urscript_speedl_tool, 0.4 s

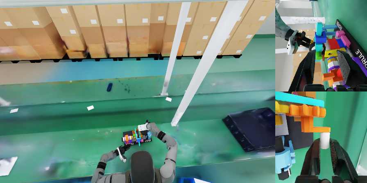R 50 1005 455, -34 84 42, -17 -50 85, 14. L -73 1020 281, 86 18 47, -15 98 -8, 36. Camera 1129, -1 75 66, 100 1 0

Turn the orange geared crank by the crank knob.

speedl(in_tool([0.006, -0.004, -0.022, 0.00, 0.01, 0.01]), a=5) # right
rq_move(217) # right
speedl(in_tool([0.000, 0.000, 0.000, 0.00, 0.00, 0.00]), a=5) # left
rq_move(143) # left
